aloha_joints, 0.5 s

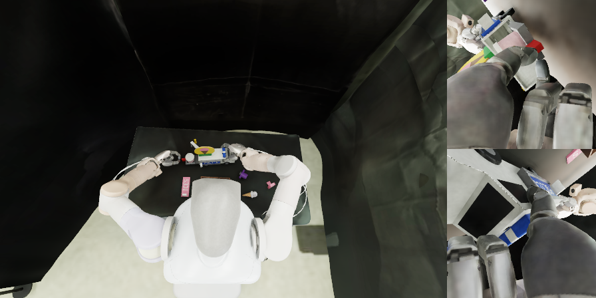R joints 102 -24 -59 81 -39 -30 12, 499 -46 79, -5 58 -81, -100 -10 -1, 73, tips -57 -57 202, -56 -147 200, -22 -78 98, -3 -80 91, 16 -86 80. L joints 70 -53 -22 64 -46 -8 34, 476 246 50, 0 -82 -58, 98 12 -17, 5, tips -38 89 190, -38 101 190, -25 78 97, -3 80 94, 15 86 83. Camera -11 -22 1219, 44 -1 -90, 1 -100 2
[1.225, -0.931, -0.379, 1.121, -0.802, -0.139, 0.590, 0.05, -0.038, 0.089, 0.190, -0.038, 0.101, 0.190, -0.025, 0.078, 0.097, -0.003, 0.080, 0.094, 0.015, 0.086, 0.083, 1.773, -0.424, -1.030, 1.407, -0.672, -0.516, 0.204, 0.77, -0.057, -0.057, 0.202, -0.056, -0.147, 0.200, -0.022, -0.078, 0.098, -0.003, -0.080, 0.091, 0.016, -0.086, 0.080]

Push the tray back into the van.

[1.241, -0.878, -0.370, 1.212, -0.806, -0.213, 0.470, 0.06, -0.038, 0.089, 0.190, -0.038, 0.101, 0.190, -0.025, 0.078, 0.097, -0.003, 0.080, 0.093, 0.015, 0.086, 0.083, 1.773, -0.424, -1.030, 1.407, -0.672, -0.516, 0.204, 0.57, -0.057, -0.057, 0.202, -0.056, -0.147, 0.200, -0.022, -0.078, 0.097, -0.003, -0.080, 0.091, 0.016, -0.086, 0.080]
